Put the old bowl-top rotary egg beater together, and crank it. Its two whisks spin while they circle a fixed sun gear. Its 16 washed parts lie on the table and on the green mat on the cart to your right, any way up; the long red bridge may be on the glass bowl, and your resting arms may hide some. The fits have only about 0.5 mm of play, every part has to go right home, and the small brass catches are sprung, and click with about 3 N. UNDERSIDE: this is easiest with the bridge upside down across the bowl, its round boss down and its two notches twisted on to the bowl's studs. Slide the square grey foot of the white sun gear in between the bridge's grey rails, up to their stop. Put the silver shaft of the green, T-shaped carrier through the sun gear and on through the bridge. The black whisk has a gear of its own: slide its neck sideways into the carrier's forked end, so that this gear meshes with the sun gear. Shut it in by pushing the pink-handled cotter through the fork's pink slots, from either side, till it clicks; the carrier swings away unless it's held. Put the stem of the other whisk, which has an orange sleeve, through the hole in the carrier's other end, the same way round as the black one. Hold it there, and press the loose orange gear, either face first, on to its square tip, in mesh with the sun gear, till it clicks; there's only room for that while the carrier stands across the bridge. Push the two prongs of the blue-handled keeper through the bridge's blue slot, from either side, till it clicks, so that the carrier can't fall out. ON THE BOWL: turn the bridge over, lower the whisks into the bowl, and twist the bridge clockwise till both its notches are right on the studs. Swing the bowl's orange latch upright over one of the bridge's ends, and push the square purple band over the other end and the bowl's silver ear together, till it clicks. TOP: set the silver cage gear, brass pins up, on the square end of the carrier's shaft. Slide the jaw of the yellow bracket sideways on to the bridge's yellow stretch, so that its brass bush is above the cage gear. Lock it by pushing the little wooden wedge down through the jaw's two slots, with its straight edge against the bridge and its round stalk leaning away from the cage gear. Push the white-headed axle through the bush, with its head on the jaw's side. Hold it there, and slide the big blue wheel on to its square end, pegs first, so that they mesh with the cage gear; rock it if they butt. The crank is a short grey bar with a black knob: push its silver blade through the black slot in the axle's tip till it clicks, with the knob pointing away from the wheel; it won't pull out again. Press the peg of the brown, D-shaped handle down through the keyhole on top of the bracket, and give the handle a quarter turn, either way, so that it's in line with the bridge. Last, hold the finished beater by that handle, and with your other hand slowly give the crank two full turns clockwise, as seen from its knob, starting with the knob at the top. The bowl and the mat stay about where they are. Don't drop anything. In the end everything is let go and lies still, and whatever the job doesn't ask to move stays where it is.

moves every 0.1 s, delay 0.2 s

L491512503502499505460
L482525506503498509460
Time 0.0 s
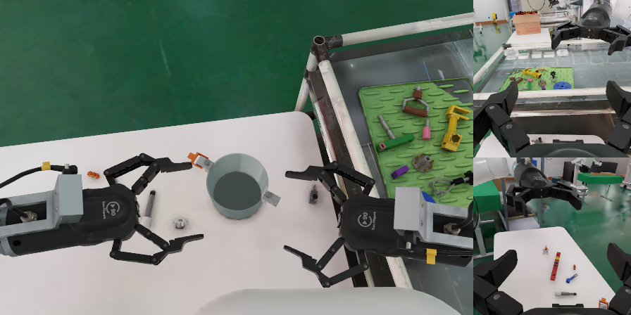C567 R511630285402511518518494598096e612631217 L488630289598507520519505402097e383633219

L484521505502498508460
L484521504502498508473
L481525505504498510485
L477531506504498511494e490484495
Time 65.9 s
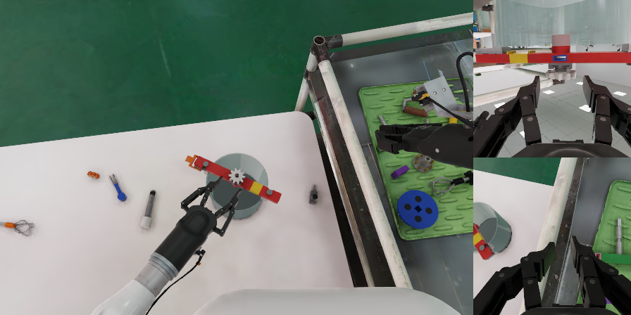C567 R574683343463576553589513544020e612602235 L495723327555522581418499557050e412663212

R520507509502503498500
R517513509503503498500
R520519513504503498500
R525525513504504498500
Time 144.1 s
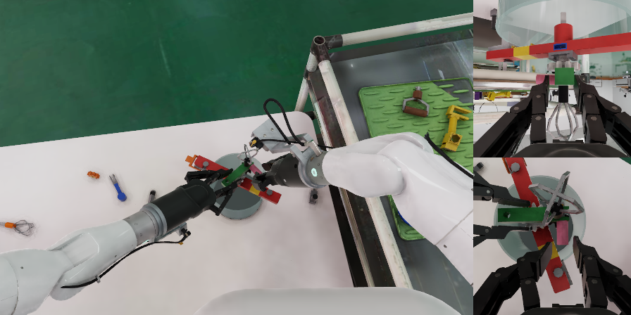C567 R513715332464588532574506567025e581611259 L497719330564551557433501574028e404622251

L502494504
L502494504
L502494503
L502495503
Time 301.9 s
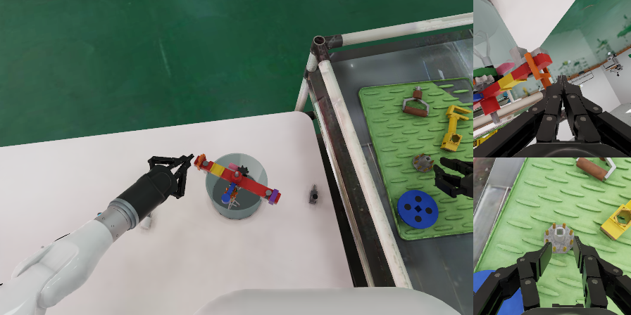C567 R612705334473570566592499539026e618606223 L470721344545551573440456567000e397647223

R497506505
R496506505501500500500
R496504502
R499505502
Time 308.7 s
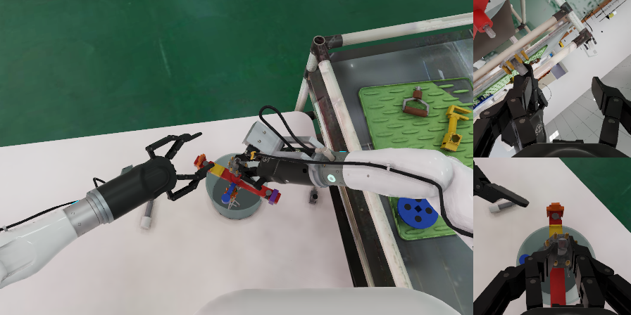C567 R498703333438571533547500588013e588607256 L483691336575526561465438570069e391624238

R501511500
R500508502
R500507502
R501507501
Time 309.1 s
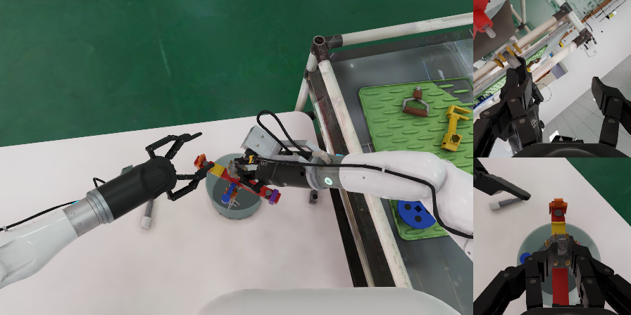C567 R498706332437571533546500589013e587609256 L483691336575526561465438570069e391624238

R501508501
R501505502
R500503501
hold
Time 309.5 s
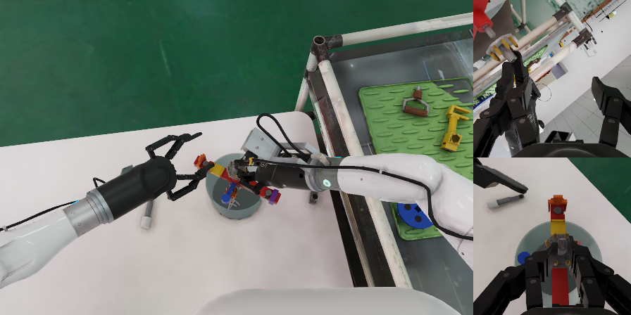C567 R498709332437571533546500589013e587611256 L483691336575526561465438570069e391624238

hold
R501499502
R501499502
hold
hold
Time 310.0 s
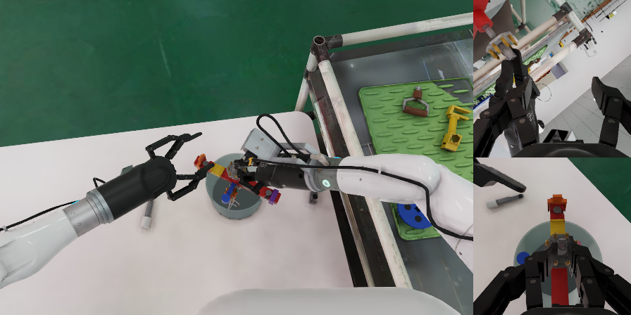C567 R498710333438571533547500588013e586612256 L483691336575526561465438570069e391624238

hold
R501502499500499501490
R501503499
R502507498
R500507498
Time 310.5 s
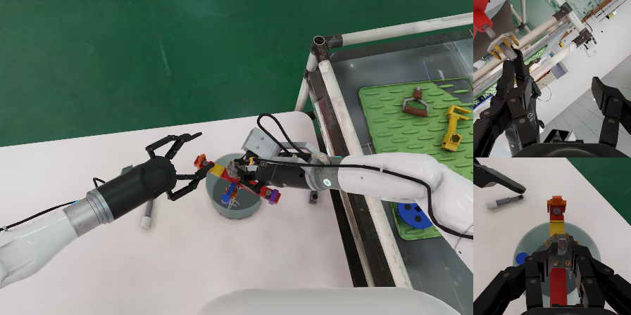C567 R498710333437570533546500589013e586613256 L483691336575526561465438570069e391624238

R500505499
R500504499
R500503500
R500503499
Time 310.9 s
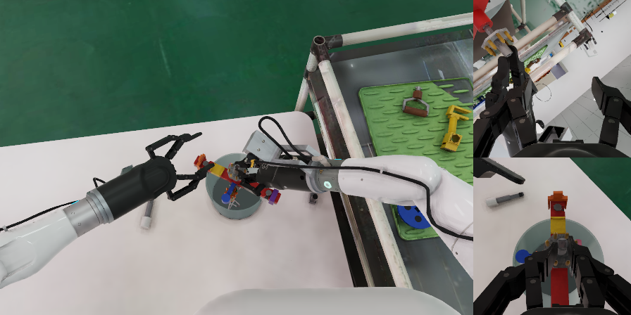C567 R498712333437570533546500589013e586615255 L483691336575526561465438570069e391624238

R499503499
R500503500
R500505500
R500506500
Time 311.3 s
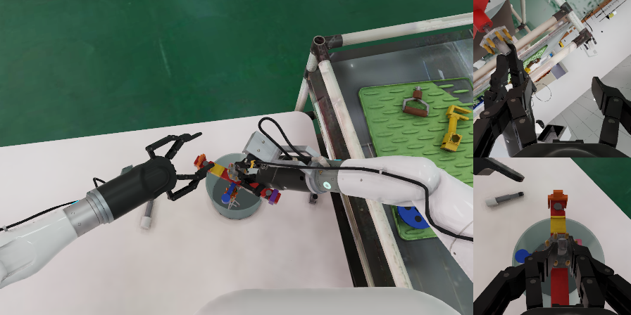C567 R498713333437570533546500589013e585615255 L483691336575526561465438570069e391624238

R500508499
R500508500
R500508500
R500508500
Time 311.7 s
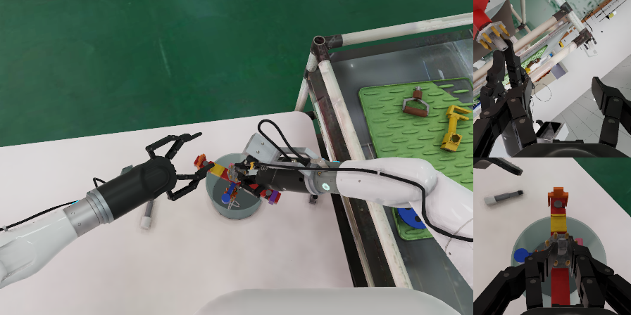C567 R498715333437570532546500589013e585617255 L483691336575526561465438570069e391624238

R500505500
hold
hold
hold
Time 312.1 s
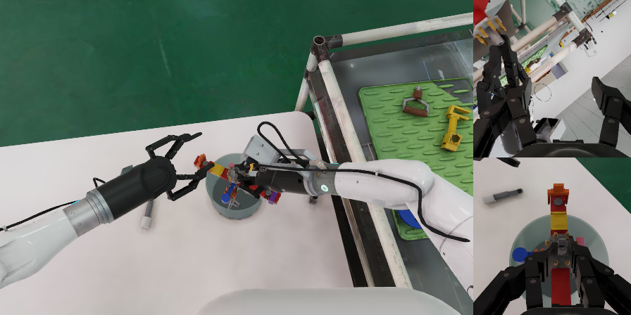C567 R498717333436570532546500589013e584619255 L483691336575526561465438570069e391624238

R500500500
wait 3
R500500500500500500514
R500500500500500500513
R500500500500500500511
hold
hold
